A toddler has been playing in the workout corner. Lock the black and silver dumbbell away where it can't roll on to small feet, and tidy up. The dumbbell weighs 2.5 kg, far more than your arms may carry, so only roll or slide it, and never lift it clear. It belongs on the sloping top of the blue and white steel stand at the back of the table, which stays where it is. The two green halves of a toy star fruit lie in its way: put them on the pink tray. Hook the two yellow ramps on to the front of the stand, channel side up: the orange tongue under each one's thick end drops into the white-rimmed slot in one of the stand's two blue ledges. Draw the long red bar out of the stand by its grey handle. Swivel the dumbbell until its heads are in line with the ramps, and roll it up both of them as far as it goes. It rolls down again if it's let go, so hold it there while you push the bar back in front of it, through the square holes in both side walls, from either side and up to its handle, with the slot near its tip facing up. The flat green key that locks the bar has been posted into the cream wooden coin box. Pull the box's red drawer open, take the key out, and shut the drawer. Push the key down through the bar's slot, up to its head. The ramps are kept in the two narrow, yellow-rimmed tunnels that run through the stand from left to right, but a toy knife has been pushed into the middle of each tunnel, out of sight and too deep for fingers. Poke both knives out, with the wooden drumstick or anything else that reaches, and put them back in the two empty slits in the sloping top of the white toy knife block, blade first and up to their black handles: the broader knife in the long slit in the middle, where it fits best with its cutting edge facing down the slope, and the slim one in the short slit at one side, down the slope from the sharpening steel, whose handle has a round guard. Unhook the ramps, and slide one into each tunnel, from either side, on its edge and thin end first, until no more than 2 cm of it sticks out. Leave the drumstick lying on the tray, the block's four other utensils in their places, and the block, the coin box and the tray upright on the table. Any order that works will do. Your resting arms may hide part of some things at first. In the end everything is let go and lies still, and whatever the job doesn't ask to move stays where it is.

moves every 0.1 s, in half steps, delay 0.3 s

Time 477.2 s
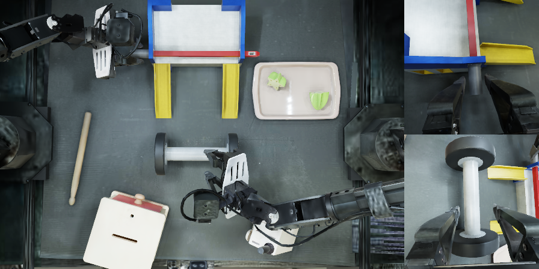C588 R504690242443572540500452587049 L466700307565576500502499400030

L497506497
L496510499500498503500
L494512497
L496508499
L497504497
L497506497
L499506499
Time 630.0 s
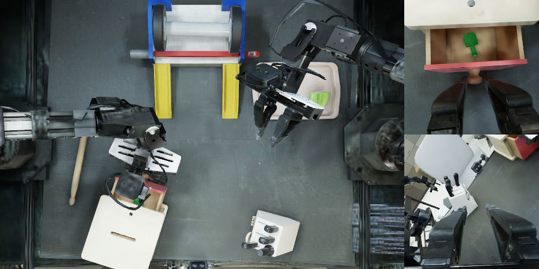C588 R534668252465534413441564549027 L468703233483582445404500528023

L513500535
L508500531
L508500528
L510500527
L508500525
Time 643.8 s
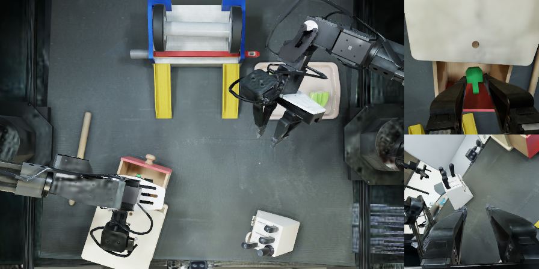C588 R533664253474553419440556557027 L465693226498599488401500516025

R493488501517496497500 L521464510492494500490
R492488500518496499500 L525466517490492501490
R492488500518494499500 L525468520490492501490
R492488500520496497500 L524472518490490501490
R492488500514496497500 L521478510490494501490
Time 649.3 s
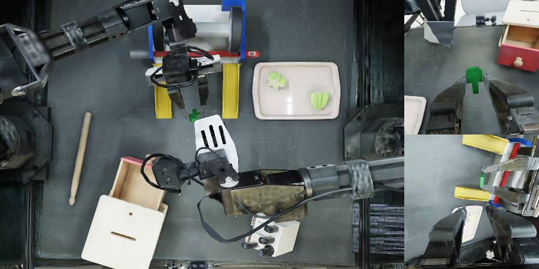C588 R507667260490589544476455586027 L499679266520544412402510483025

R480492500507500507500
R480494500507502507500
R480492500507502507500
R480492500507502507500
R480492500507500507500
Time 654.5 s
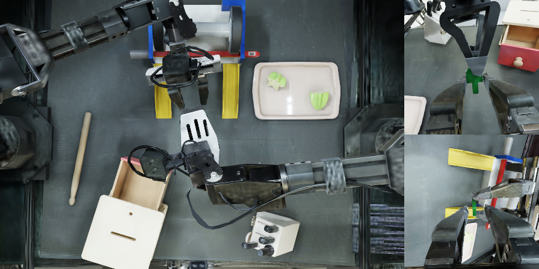C588 R497675266480583552482445581023 L499679266520544412402510483025

R508520508
R507516507
R504508507
R501504501
R500504500
hold
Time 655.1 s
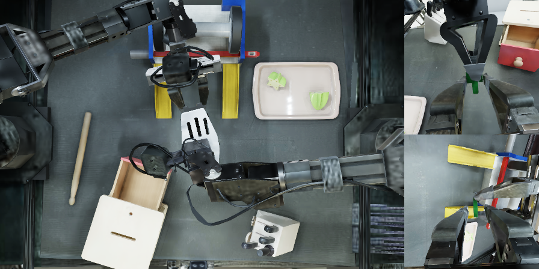C588 R498677267482583553482445581023 L499679266520544412402510483025

hold
hold
R500500500499500501477
R500500500499500501478
R500500500499500501490
hold
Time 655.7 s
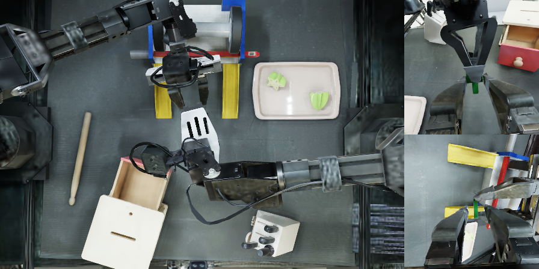C588 R498678267482583553482445581010 L499679266520544412402510483025

hold
R500496500
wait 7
L500500500500500500518
L500498500500500500518
L500498500500500500513
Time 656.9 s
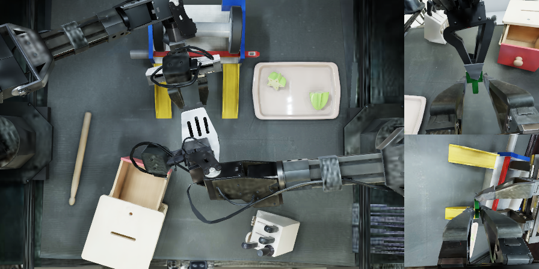C588 R498678267482584552482445582005 L499679266520544412402510483025

hold
hold
hold
hold
hold
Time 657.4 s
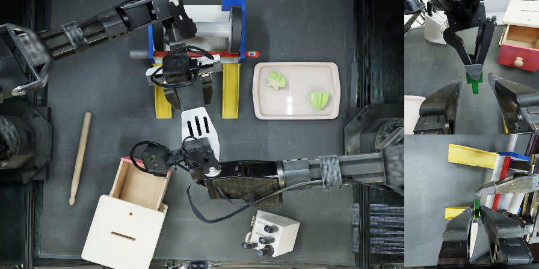C588 R498678267482584552482445582005 L499679266520544412402510483041

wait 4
L493486527
L489472554
L487470566
L460484542501496507500
L438498511501498513500
L436496490503500511500
L432498480507500507500
L426504474511502506500
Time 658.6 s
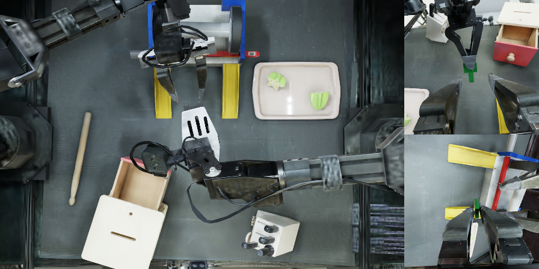C588 R498678267482584552482445582005 L493674274519545413402508483042

L425508473513502504500
L425516470518506501500
L424522469524510499500
L438520474521510499500
L443526472524514499500
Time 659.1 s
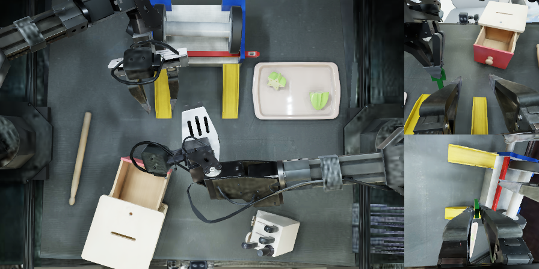C588 R498678267482584552482445582005 L478674268515553416401506486042

L441534469528520497500
L441544469528526497500
L442554473527528499500
L449568477524530504500
L459574482520528506500
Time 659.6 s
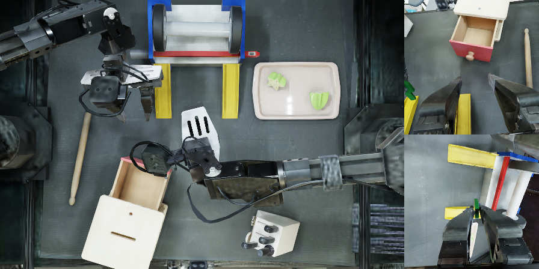C588 R498678267482583552482445582005 L465678262508569428401512500042

L469564486513522507500
L476560490507516510500
L483556494501512513500
L486554494500512514500
L487548493499510513500
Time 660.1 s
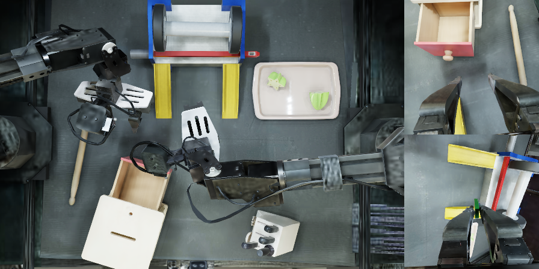C588 R498678267482583552482445582005 L458688259496578438402510519042

L489540494499508510500
L492536497500506508500
L490534496500506508500
L490534496499506510500
L490534496497506508500
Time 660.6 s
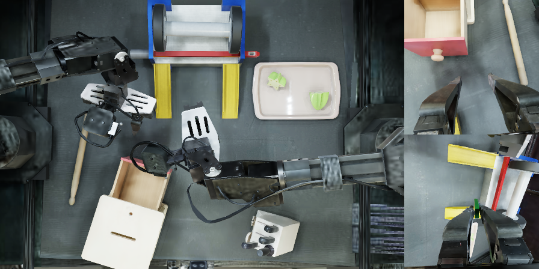C588 R498678267482583552482445582005 L457695259488578439403504524042

L492528497499506507500
L492522497500504506500
L493516496499504504500
L494516497
L493514496499502504500
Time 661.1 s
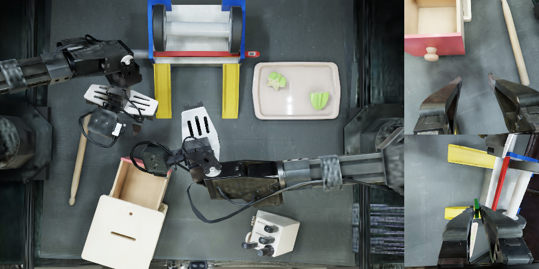C588 R498678267482583552482445582005 L456698258485578439403502526042

L493514499
L494510497
L494508497
L496504499
L496502499
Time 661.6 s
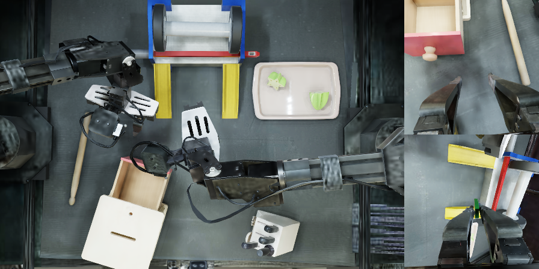C588 R498678267482584552482445582005 L456700258484578439404501527042

L496502499
hold
hold
hold
R506502508499502499496
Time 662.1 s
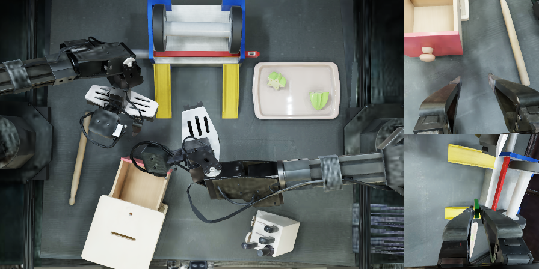C588 R498678267482584552482445582005 L455700258483577439404500527042

R525506531490504493496
R552514561479508487496
R581518592467514487496
R602522605458518489496
R614520601452518494496
R616518585451520501496
R610510568452520511496
R599508551455520517496
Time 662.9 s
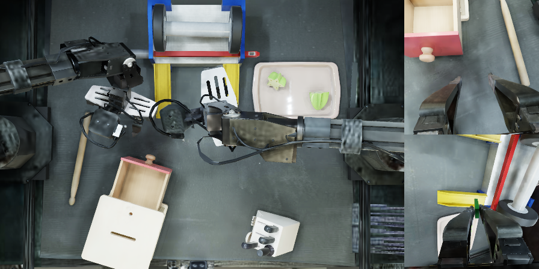C588 R515681285493595531484468593005 L455700258483577439404500527042

R581504538463518520496
R561504524473514518496
R537504511483510514496
R517506500490506507496
R506510494494502503496
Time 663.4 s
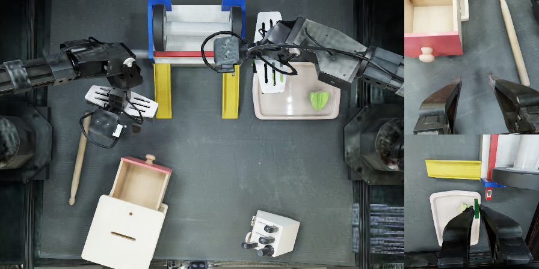C588 R535681298485599504498496600005 L455700258483577439404500527042

R501510493
R501510496
R503510497
R501510496
R501508499
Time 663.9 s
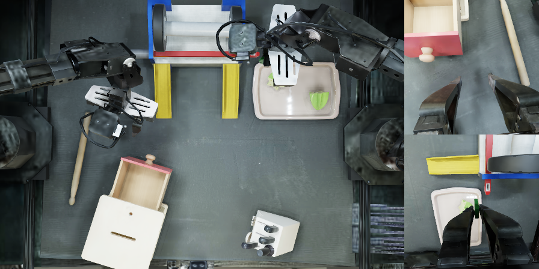C588 R537680299481598502500498600005 L455700258483577439404500527042

R500506500
R501506501
R501504501
R501504501
hold
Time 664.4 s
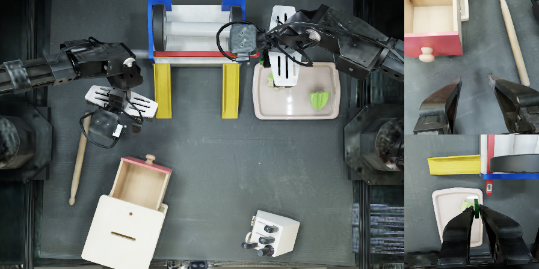C588 R537681298481598501500499600005 L455700258483577439404500527042

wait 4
R496504510
R490506516
R486506520
R483500523
R483498520
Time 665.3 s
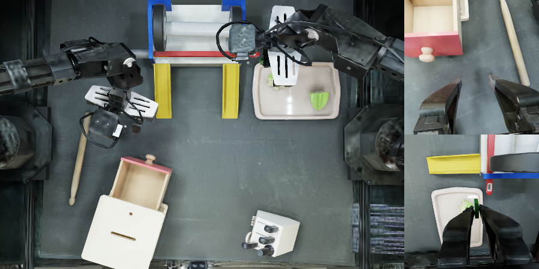C588 R537683299482598500500500600005 L455700258483577439404500527042

R486498520
R486498517
R484496516
R486496514
R486494514
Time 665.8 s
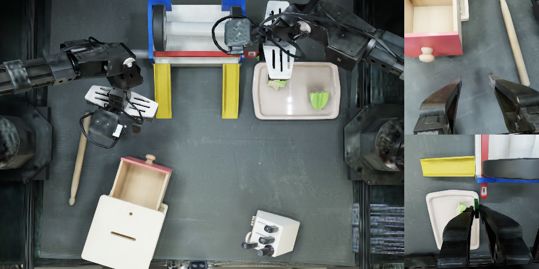C588 R535685302482598499500501600005 L455700258483577439404500527042

R489496514
R487494513
R486494514
R487494513
R490496510
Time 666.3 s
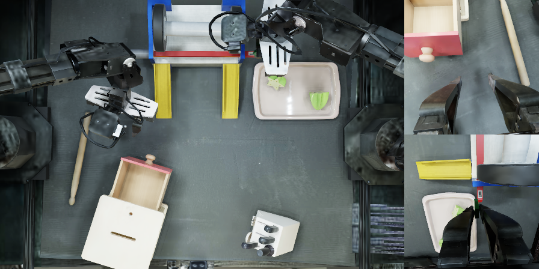C588 R534686304482598499500501600005 L455700258483577439404500527042

R492498508
R492500508
R492500508
R492502506
R493502504
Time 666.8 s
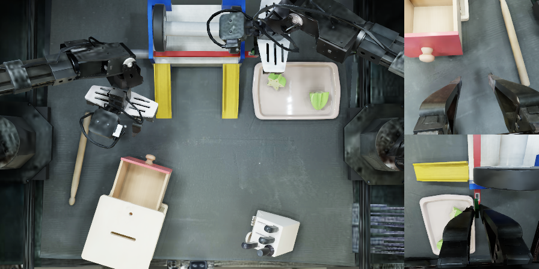C588 R533687306482598500500500600005 L455700258483577439404500527042

R494500503
R496498501
R497496503
R499496501
R497496500
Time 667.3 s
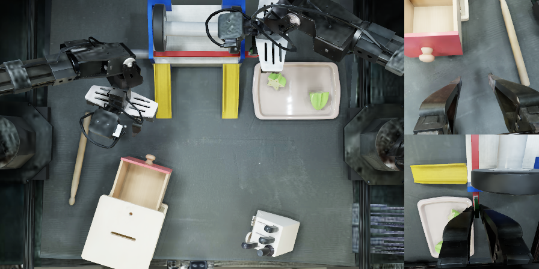C588 R533688306482598500500500600005 L455700258483577439404500527042

R499496501
R499496501
R499496501
R499494501
R499496501
R499496501
R497496503
R499496501
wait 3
R499500499
R499502501
R499504501
R499506501
R501510501499502499496
R500512500
R503514500497502497496
R503518500
R503520500
R501520499497500494496
R503522497497500494496
R503522497
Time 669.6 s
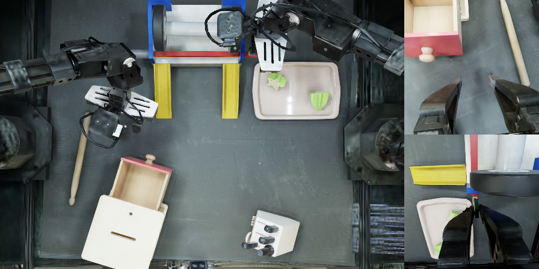C588 R532689307481598500500500600005 L455700258483577439404500527042

R501520499
R500520500
R499522499
R501524499
R500522500497502497496
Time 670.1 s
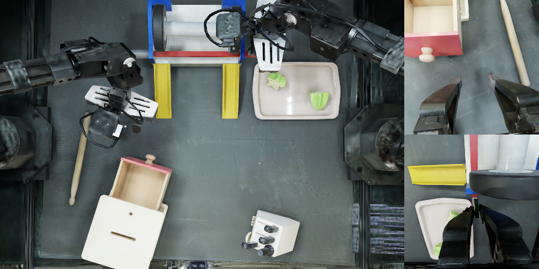C588 R532691307483598499500501600005 L455700258483577439404500527042

R499524499
R499524499
R500522500
R500524500
R499524499
